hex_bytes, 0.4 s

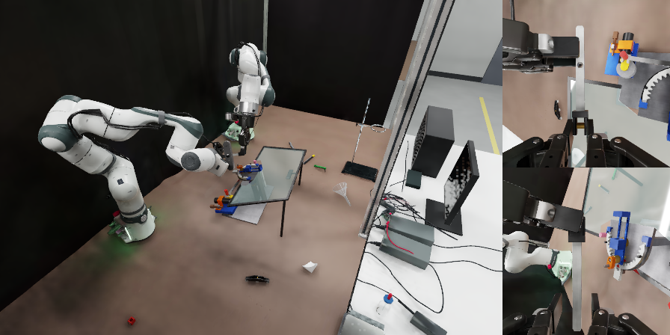R -128 760 1115, 25 50 83, 14 83 -54, 36. L -38 736 1120, -12 87 -48, 24 50 83, 18. Camera 1122, 0 60 80, 100 0 0

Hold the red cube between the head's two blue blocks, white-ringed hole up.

8077FE56A7FD7F8802999800800800800800800FE9
